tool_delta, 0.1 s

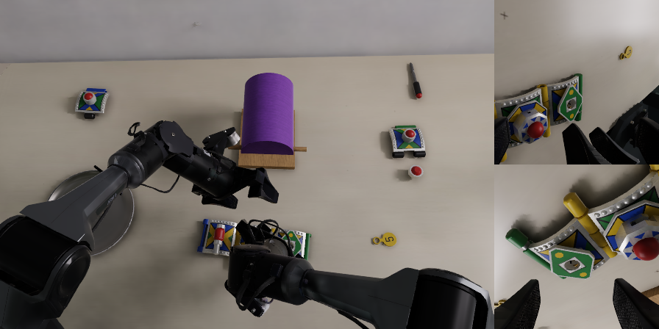R 45 789 190, 26 90 35, -73 -5 68, 57. L -11 736 276, 64 75 -15, 74 -66 -14, 98. Camera 872, -2 90 43, 100 3 0

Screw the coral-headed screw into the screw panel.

R498498499500500501499 L500500500500500500501
